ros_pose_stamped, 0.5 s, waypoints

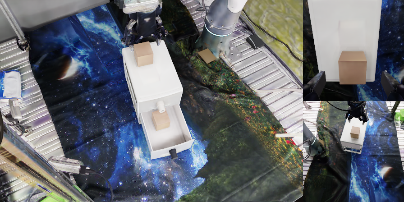R 382 51 303, 0 -1 -100, 98 -22 0, 81. Camera 645 553 1000, -24 -40 -89, -88 48 2
pose: {position: {x: 0.3815, y: 0.0509, z: 0.3026}, orientation: {x: 0.780, y: 0.626, z: -0.004, w: 0.003}}
gripper: {position: 0.0811}

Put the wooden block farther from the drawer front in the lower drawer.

pose: {position: {x: 0.3766, y: 0.0377, z: 0.2906}, orientation: {x: 0.784, y: 0.621, z: -0.002, w: 0.000}}
gripper: {position: 0.0816}
